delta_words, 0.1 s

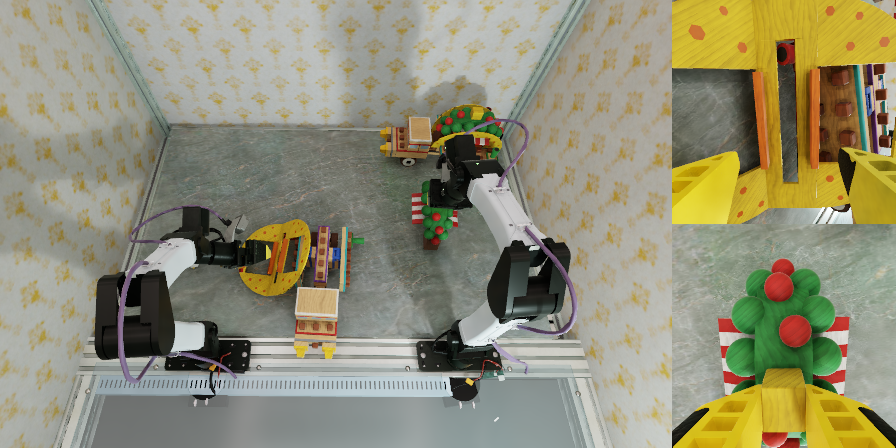R 279 806 527, 0 93 36, 100 3 -6, 24. L -192 878 401, 76 62 22, 65 -73 -18, 67. Camera 954, 1 87 49, 100 -1 0

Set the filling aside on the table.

R right 7 down 27 near 17 tipnear 6 tipright 2 close 24 L right 0 open 1
